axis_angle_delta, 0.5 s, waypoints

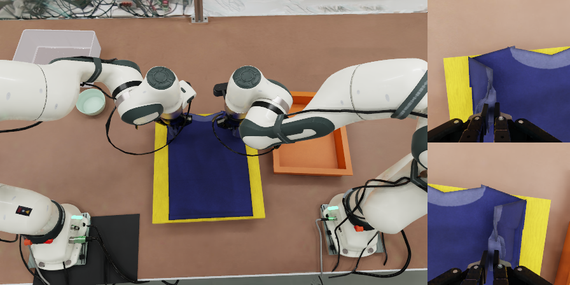R 303 -108 146, 11 2 -99, 17 -99 0, 11. L 314 102 147, 11 0 -99, -9 -100 -1, 11. Camera -159 -10 1099, 39 -2 -92, -4 -100 1

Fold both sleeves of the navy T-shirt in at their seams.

right rotation: 0.83 -0.48 -0.30 0.1; gripper: 3.7
left position: 0.0 -0.1 -0.1; rotation: -0.56 0.83 0.01 0.5; gripper: 3.6
